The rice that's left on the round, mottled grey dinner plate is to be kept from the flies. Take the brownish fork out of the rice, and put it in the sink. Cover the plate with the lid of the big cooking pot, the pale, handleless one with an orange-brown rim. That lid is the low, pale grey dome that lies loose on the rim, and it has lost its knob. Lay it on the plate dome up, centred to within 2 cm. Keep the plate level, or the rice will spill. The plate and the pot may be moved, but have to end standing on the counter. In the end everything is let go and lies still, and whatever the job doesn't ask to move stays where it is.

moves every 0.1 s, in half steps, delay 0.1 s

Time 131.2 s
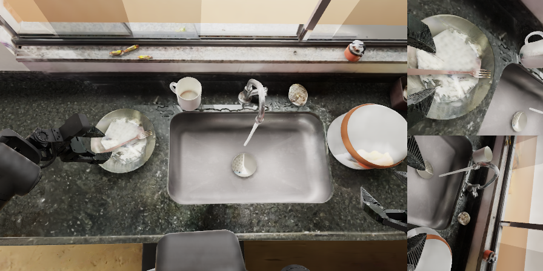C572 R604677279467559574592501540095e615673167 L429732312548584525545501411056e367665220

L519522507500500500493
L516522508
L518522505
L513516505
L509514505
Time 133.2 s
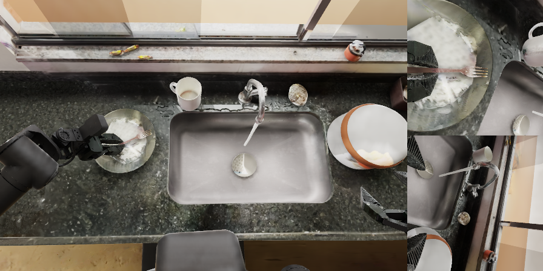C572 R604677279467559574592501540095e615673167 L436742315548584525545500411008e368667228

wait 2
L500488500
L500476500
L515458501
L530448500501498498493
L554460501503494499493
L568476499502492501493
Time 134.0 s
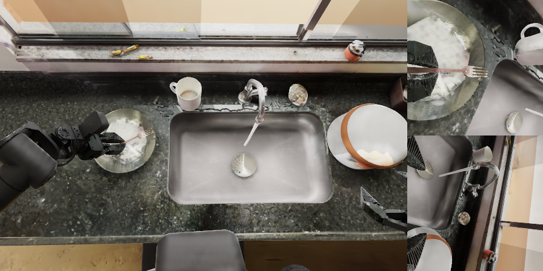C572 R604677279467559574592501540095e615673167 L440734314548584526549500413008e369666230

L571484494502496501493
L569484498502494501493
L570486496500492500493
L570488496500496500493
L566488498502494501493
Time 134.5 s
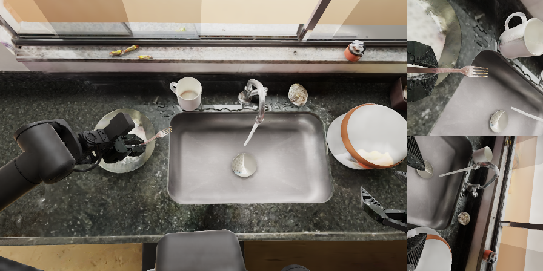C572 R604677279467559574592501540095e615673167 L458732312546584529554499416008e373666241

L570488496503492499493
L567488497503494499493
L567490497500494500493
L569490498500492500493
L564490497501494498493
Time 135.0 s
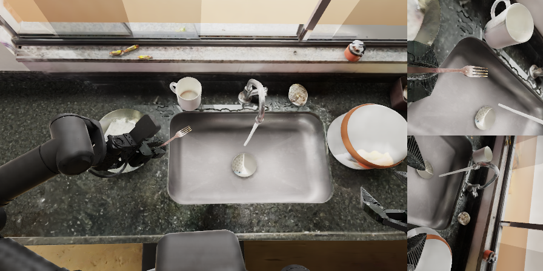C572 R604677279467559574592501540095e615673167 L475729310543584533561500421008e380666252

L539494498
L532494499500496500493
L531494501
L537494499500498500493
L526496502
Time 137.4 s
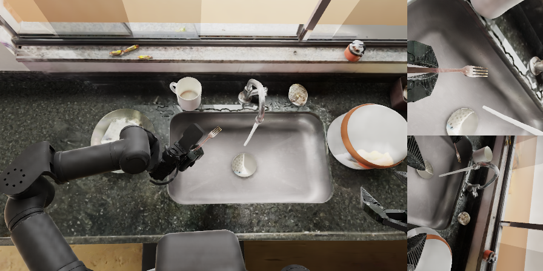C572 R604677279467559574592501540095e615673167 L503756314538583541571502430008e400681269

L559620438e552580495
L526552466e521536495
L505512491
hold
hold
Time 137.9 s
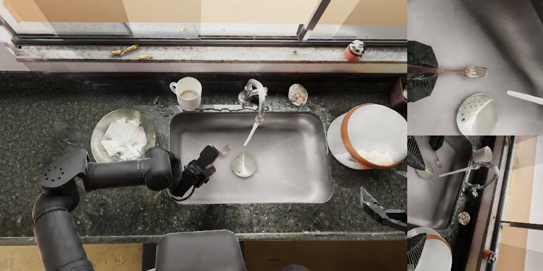C572 R604677279467559574592501540095e615673167 L513776305538584538572500430008e410696269

hold
L498500504503500499523
L499500502503500499523
L500500496500500500519
L502500496498500499508
hold
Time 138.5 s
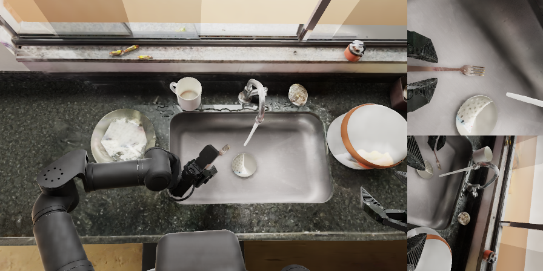C572 R604677279467559574592501540095e615673167 L512776305537584539572500431029e409696269

hold
hold
hold
L496474498
L491448495
L476416499
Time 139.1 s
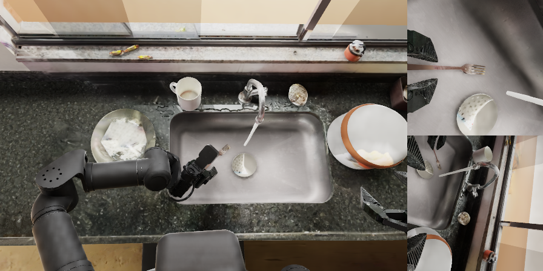C572 R604677279467559574592501540095e615673167 L512772304538584538572499431029e407693269

L462400500
L451394504
L446396504
L441400505
L436402505
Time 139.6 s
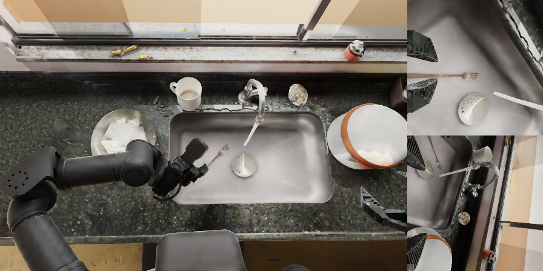C572 R604677279467559574592501540095e615673167 L500748302538585537572498431029e395681265

L429408506504500500540
L424414503504500500540
L417420500504498500540
L412426499504498500538
L421440500503498499527
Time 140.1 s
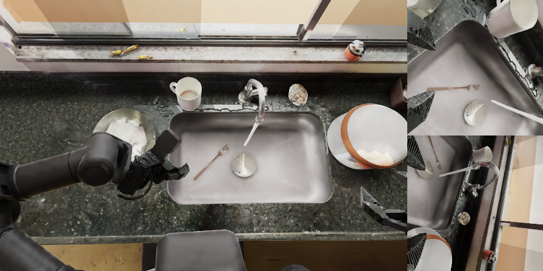C572 R604677279467559574592501540095e615673167 L480728301538584539572499431077e382669254

L429452502503498499517
L436460498503498499507
L434462497
L435462495
L433462499
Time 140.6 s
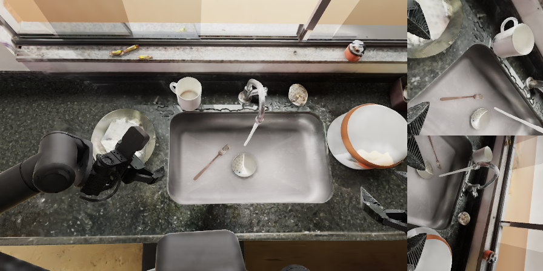C572 R604677279467559574592501540095e615673167 L463718300538584539573499431095e372663239

L432462501503496499500
L432462501
L433462499
L432462501
L430462500504496500500
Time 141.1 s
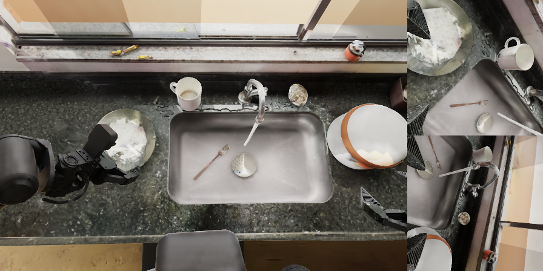C572 R604677279467559574592501540095e615673167 L449711299538583540573499432095e368661227

L431462498
L432462496
L433462499
L437464499503496499500
L460474499
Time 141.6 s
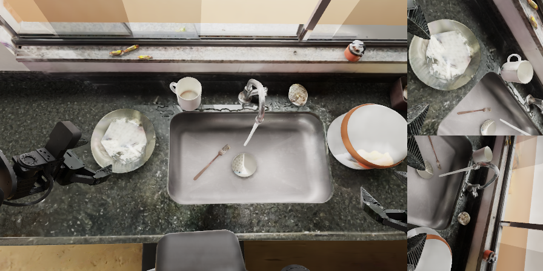C572 R604677279467559574592501540095e615673167 L430702298538583542574500433095e366660215

L469480499
L470482498
L467482499
L474484498
L480488499
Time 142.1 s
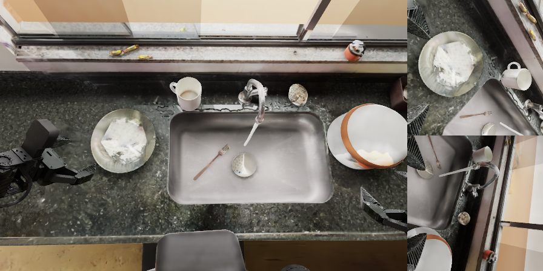C572 R604677279467559574592501540095e615673167 L423698297538582543575500434095e366660211

L485490499
L487492500
L489492499
L489494499
L489494499
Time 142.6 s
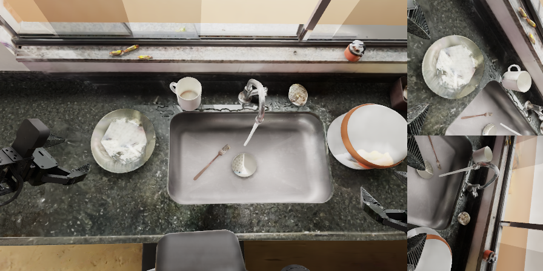C572 R604677279467559574592501540095e615673167 L420696297538582543575500434095e366660209

L489494499
L492494498
L496498500
hold
hold
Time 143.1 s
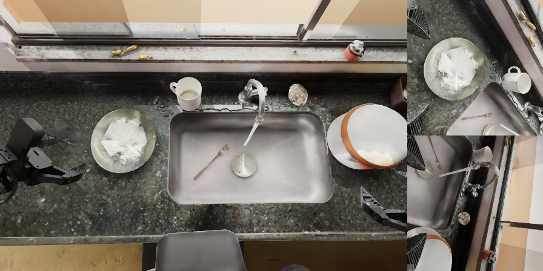C572 R604677279467559574592501540095e616673167 L419695297537582543575500434095e366660209

hold
R519506515497504501500e507494508
R569526549492516503500e525480534
R626564586483530502500e543466565
R661612597471540499500e550458589
R667648582461542493500e548460599
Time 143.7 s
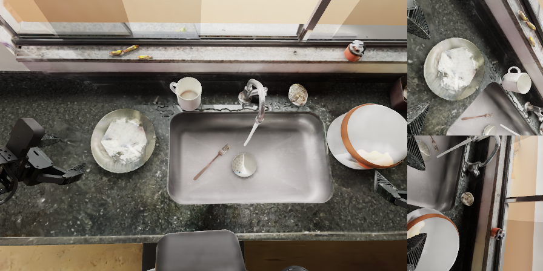C572 R624685291480564574597503524095e620669174 L418695297537582543575500434095e366660209

R643652554460536490500e537468594
R588610526471522491500e521482563
R534552509486508497500e508494529
R505514503
R500502500
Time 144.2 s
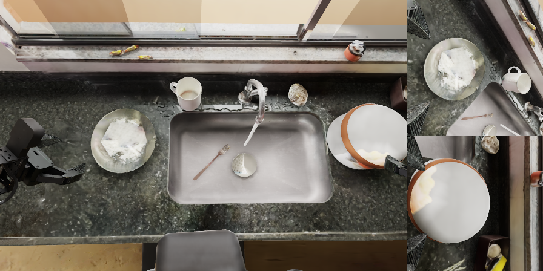C572 R649709300499580560600500502095e627663191 L418695297537582543575500434095e366660209

hold
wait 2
R501504528500500500462
R501508555498500499462
R496510572497498501466
R493508578497498501480
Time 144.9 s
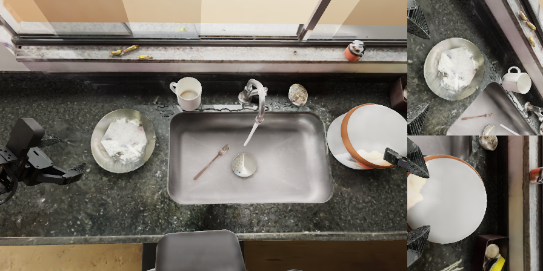C572 R649711309499581559600500502061e628662198 L418695297537582543575500434095e366660209

R496508577497500501494
R493508548
R496508547498498499500
R500510561496500498500
R494510576
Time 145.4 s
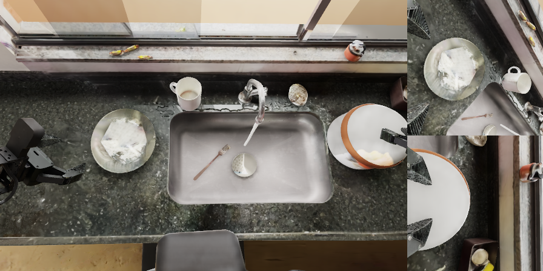C572 R649712322499581558600500501057e629660212 L418695297537582543575500434095e366660209

R494508551
R497508548497500501500
R501510559
R492512575496498500500
R493510548
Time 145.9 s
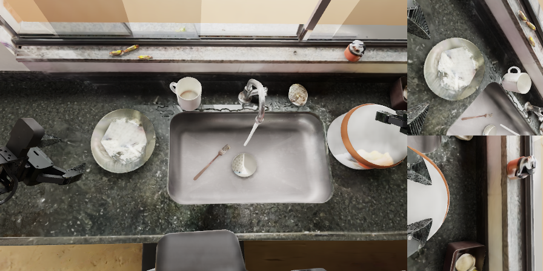C572 R649714339499583556600500501057e627658229 L418695297537582543575500434095e366660209

R493514548
R499522558
R496524552496500500500
R495530536
R497536528
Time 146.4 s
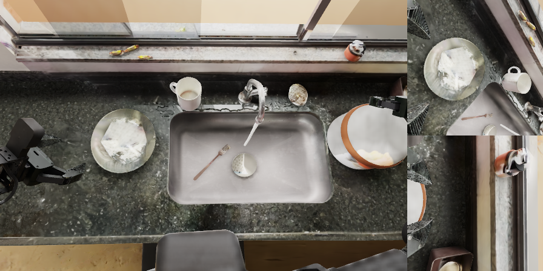C572 R649717350499584555600500502057e623657241 L418695297537582543575500434095e366660209

R498544508
R499544493
R502528474
R504514462
R504504457
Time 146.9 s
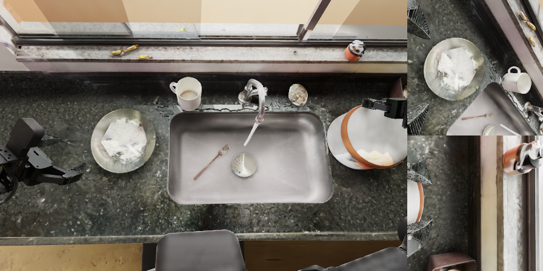C572 R648725350499584554600500502057e622660242 L418695297537582543575500434095e366660209

R505500460
R506500458
R504500457
R504500457
R504502457
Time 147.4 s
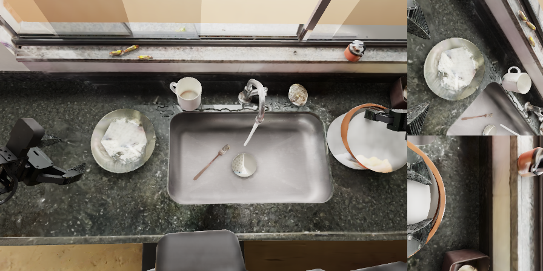C572 R648725339499584554600500502057e627660231 L418695297537582543575500434095e366660209

R504502457
R504502457
R504500471
R502500483
R501472494504496493500
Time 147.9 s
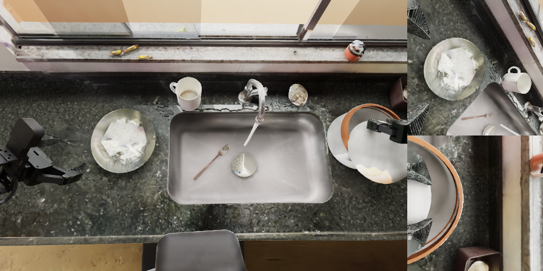C572 R649725332499584554600500502057e629660221 L418695297537582543575500434095e366660209

R501444498507492486500
R501426485516488479500
R500426466518484473500
R507454438517486473500
R504476428516488477500
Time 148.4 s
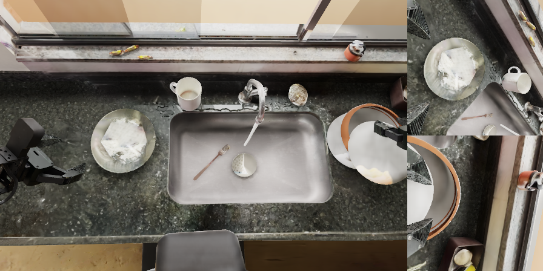C572 R649711326508577564597480512057e629661208 L418695297537582543575500434095e366660209

R505494430512492481500
R507500427509492482500
R503498425511490479500
R507500427509492482500
R505502426507490481500e459492402
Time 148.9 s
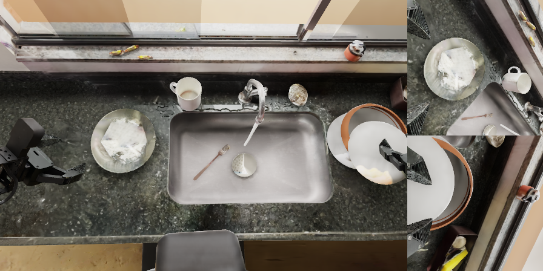C572 R649709311514568572591463517057e625662185 L418695297537582543575500434095e366660209

R504498423511490479500e449492399
R503504425507492481500
R503504425507492483500
R503498429509490482500
R506502429508494484500
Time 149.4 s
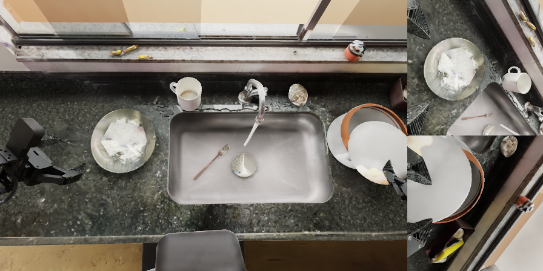C572 R650707294517556581579443522057e612662162 L418695297537582543575500434095e366660209

R504506453505498491500
R501504464504498493500
R501498469505496491500
R502500465504496493500
R502502470504496493500
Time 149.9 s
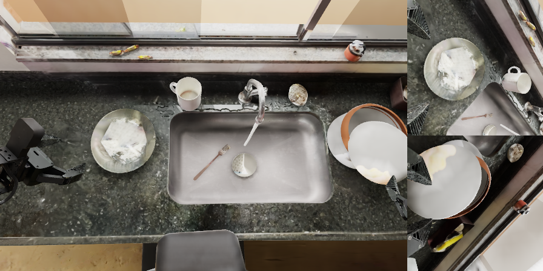C572 R650706285519551584574436522057e603662152 L418695297537582543575500434095e366660209

R504502475503498495500
R504502479504500497500
R501498485
R503500486502500496500
R501498489
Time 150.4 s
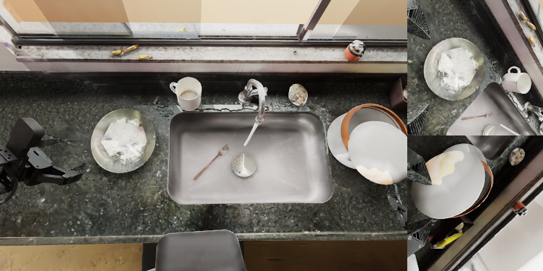C572 R650706281519548585571433522057e598663149 L418695297537582543575500434095e366660209

R501500489504498497500
R501498489
R503502490
R502500496
R501500498
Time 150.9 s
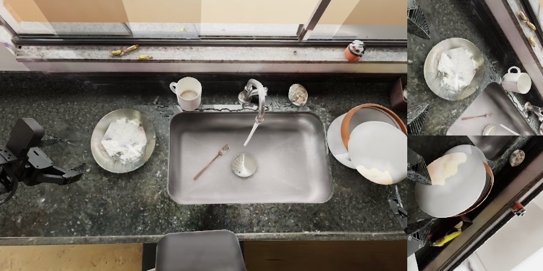C572 R650706279519547586569431522057e596664147 L418695297537582543575500434095e366660209

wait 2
R500504496504496493500
R499510493507492486500
R503520490513490480500
R503522490515488476500
R503526486515488476500
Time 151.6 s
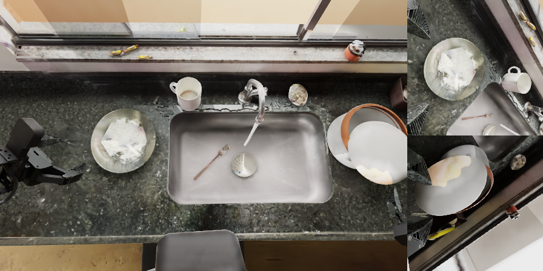C572 R650709277518537591555420522057e594669146 L418695297537582543575500434095e366660209

R502524488517488475500
R505526487517488475500
R504524488516486474500
R504524488516486474500
R502522492517486475500
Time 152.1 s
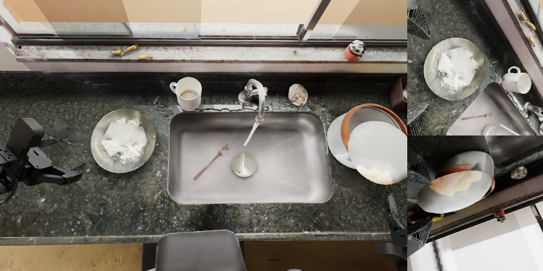C572 R650714274513522597533407516057e593678147 L418695297537582543575500434095e366660209

R503522495517486475500
R504520497516486474500
R503520506517486473500
R503518515518486473500
R502512535514488482500
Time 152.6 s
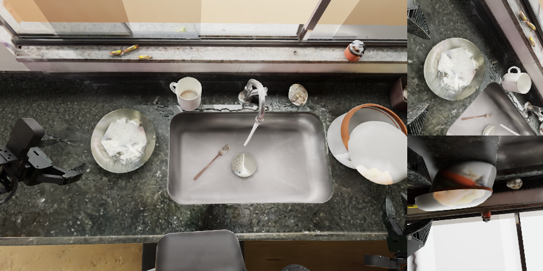C572 R649720273503506600508400506057e596689153 L418695297537582543575500434095e366660209

R501506550510492489500
R496498555505496494500
R498496546
R497494537
R497496523
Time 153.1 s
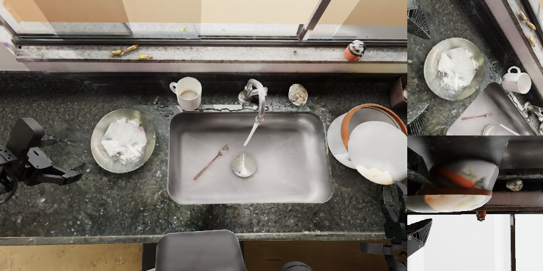C572 R650722284499501600500400501057e601695160 L418695297537582543575500434095e366660209

R497496519
R497496519
R497496519
R498496517
R499496515
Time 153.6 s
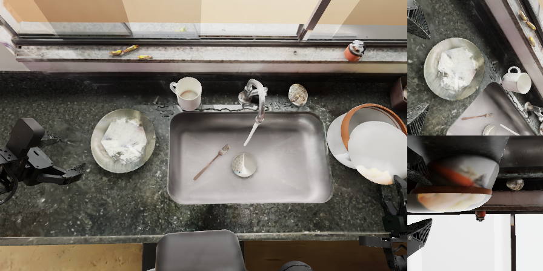C572 R650722288499501600500400501057e603696162 L418695297537582543575500434095e366660209

R498498512
R498498512
R498498512
R499496511
R499496506502500501460
